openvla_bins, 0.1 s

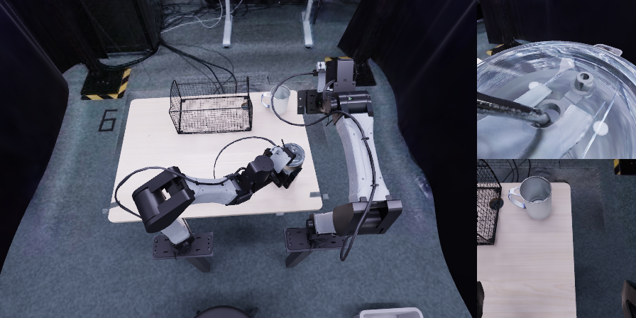R 239 -181 810, -2 -25 97, 100 -6 0, 97. L 172 8 894, 74 -37 55, 63 67 -39, 87. Camera 949, -2 -49 -87

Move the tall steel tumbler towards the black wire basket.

128 128 128 128 128 128 255 115 121 131 129 131 131 209
